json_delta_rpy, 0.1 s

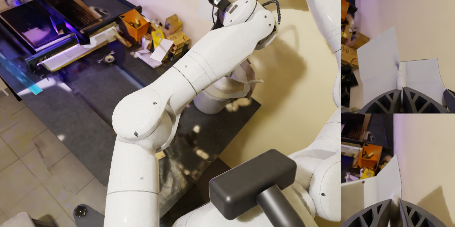R 606 -458 510, 78 15 -60, 35 -90 24, 9. L 544 -311 516, 78 -41 -47, 16 -60 79, 9. Camera 68 182 940, 38 -35 -86, -43 -89 17

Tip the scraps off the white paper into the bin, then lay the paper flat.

{"right": {"position": {"x": -0.9, "y": 2.8, "z": -0.4}, "rotation": {"roll": 1.5, "pitch": -2.5, "yaw": -0.1}, "grip": 0.00}, "left": {"position": {"x": 0.3, "y": 4.1, "z": 0.6}, "rotation": {"roll": 1.0, "pitch": -3.0, "yaw": -0.1}, "grip": 0.00}}
